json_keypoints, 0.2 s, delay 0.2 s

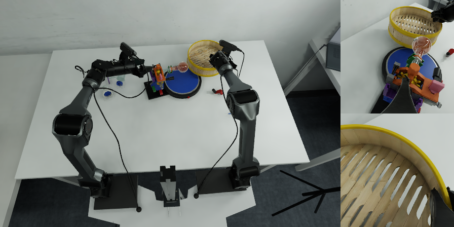R 573 -330 111, 56 -41 -72, -59 -81 0, 10. L 464 80 241, 47 -75 -47, -81 -58 12, 55. Camera -144 -4 924, 46 -1 -89, -6 -100 -1
{"right": {"points": [505.4, -280.3, 196.9, 581.6, -318.1, 111.0, 564.0, -342.1, 111.1]}, "left": {"points": [408.2, 170.3, 296.6, 434.3, 58.6, 245.2, 494.4, 101.9, 235.9]}}

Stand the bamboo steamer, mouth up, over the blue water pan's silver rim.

{"right": {"points": [510.7, -266.8, 183.7, 587.6, -303.1, 98.4, 577.0, -320.0, 98.3]}, "left": {"points": [408.2, 170.3, 296.6, 434.1, 58.6, 245.2, 494.5, 102.1, 235.9]}}
